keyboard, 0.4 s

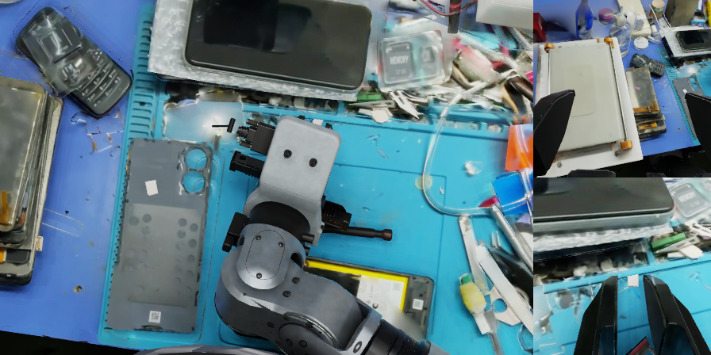R 48 851 119, 28 57 77, 94 -1 -34, 17. L -293 588 11, 29 58 76, 94 -2 -34, 82. Camera 860, 1 100 9, 100 -1 0

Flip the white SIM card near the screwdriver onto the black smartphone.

R> r1 w1 x13
